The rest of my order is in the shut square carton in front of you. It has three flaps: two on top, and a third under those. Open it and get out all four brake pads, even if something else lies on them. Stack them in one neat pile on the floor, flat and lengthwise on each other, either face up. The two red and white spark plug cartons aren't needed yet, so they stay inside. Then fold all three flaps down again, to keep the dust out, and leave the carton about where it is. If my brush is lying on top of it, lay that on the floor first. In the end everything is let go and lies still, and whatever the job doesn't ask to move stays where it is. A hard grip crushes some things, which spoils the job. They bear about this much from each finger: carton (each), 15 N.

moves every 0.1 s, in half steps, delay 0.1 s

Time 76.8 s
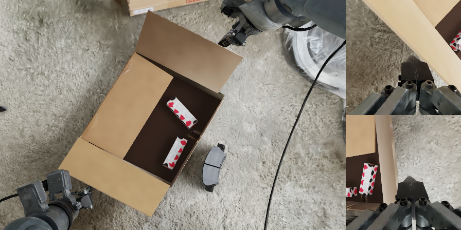C579 R525800350450586491548536580000e593666307 L453801268522590539591466525000e377671208

R463462433 L533456566
R475476453 L521472545
R475488451 L523484547
R472492445 L528492555
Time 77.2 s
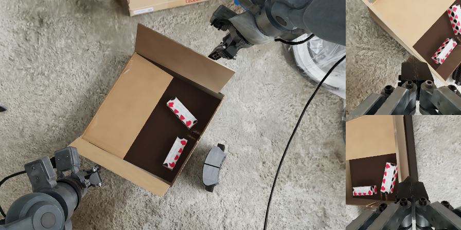C579 R519794340449586490547537580000e598659307 L459794278523589539591466525000e378673211

R462490427 L534488574e517544528
R462504427 L528502572e521550529
R465516432 L528516570
R465522432 L527524565
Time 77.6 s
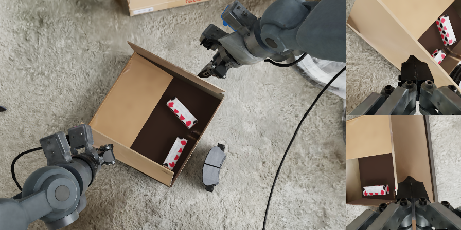C579 R513794328449586491548537580000e599659306 L466794290523589539590465525000e382682217

R469534436 L521534563
R470544442 L518544556
R474550449 L514552552
R480556460 L511560542
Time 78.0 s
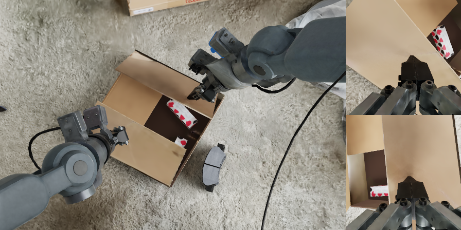C579 R507801317449585490547537580000e597665306 L472802301523589540590465525000e388692225

R485564472 L507566531
R490568479 L502570522
R497550490 L497554512e526532501
R502532498 L494536503e515522494
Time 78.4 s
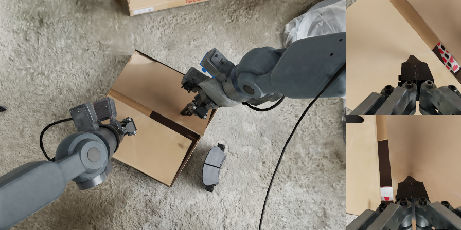C579 R504813311449585490547538580000e593673305 L474814307524589540590465524000e393698230

R517474528 L480476478
R529426550 L469424454
R538414573502500500540 L464410442500500498540
R538426571500498500540 L473420435500500498540
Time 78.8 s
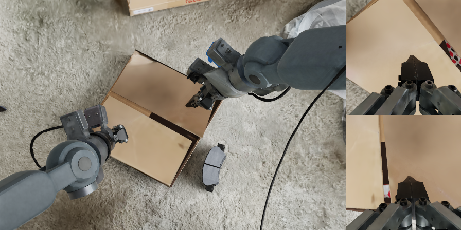C579 R508806317449585490547538580003e595669306 L468808301522589540591466525004e389694224

R543434569500500500540 L468428430500500498540
R546434578502502500540 L468428430500502498540
R531462548502502498532 L482458460500500500530
R512488519502500498520 L503484488500500498517e498494484
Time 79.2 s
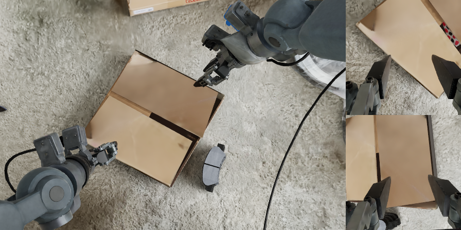C579 R515793330448585489547538580056e600659306 L461795288522589540591466525058e381680214

R502502496500498500508 L506496499500500498505
hold
L500498504
L500498504
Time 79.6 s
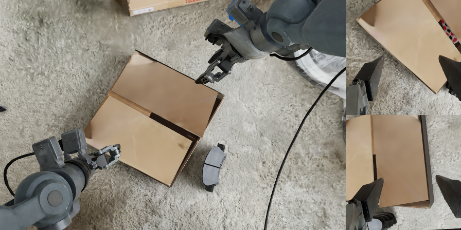C579 R516792332449585490546538580068e600657306 L461794286523589539590465526069e380680212

hold
hold
hold
hold
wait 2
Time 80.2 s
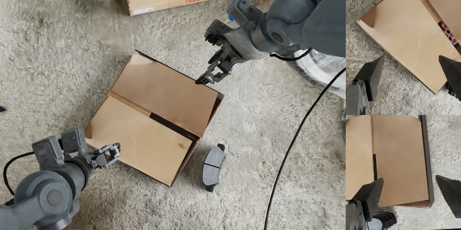C579 R516792332449585490546538580068e600658306 L461793287523589540590465526069e380680212

hold
hold
hold
hold
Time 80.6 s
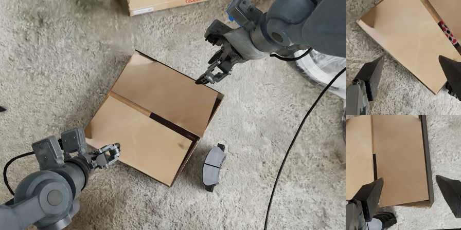C579 R516792331449585490546538580068e600658306 L461793287523589540590465526069e380680212

hold
hold
hold
hold
